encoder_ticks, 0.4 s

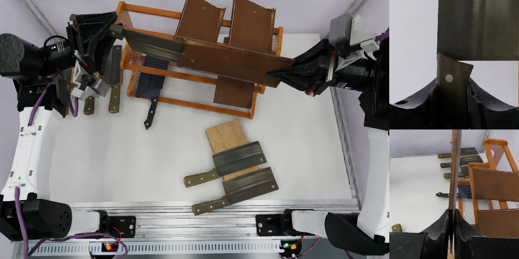R joints -1 88 115 -49 -76 -27, 316 -153 460, 25 96 -9, 97 -24 9, 6. L joints 3 93 88 25 75 70, 436 177 454, 30 -95 10, 2 -10 -99, 30. Camera 56 15 885, 31 -2 -95, -1 -100 1
2034,3047,3356,1489,1188,1741,6,2083,3102,3051,2337,2900,2839,30

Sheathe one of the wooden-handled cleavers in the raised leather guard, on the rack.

2035,3049,3346,1494,1189,1745,0,2084,3103,3050,2335,2905,2839,0
